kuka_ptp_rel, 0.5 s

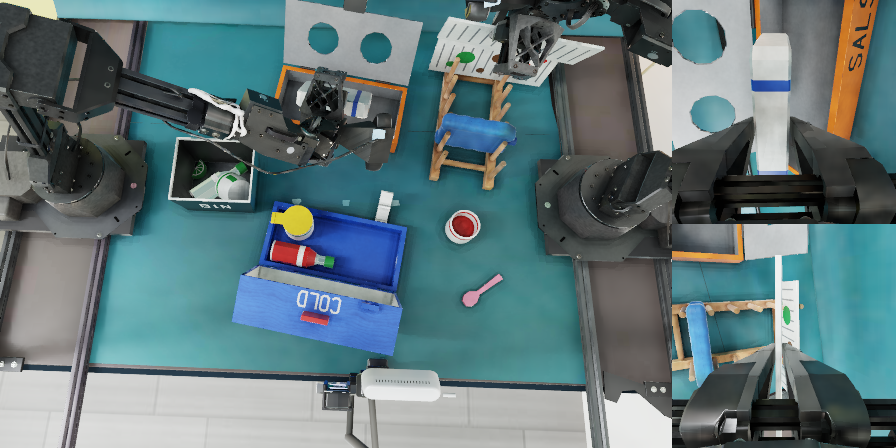R joints -28 -25 25 -16 65 -18, 185 -215 263, 41 25 -88, 91 -16 38, 4. L joints -1 20 13 56 59 -21, 140 19 112, 70 -20 -68, -67 11 -73, 26. Camera -277 6 836, 27 0 -96, 4 -100 1

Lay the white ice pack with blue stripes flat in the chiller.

R: GRIP(0.0)
L: PTP_REL {A1 0.07, A2 0.04, A3 0.06, A4 0.06, A5 -0.09, A6 -0.08}
L: GRIP(9.2)
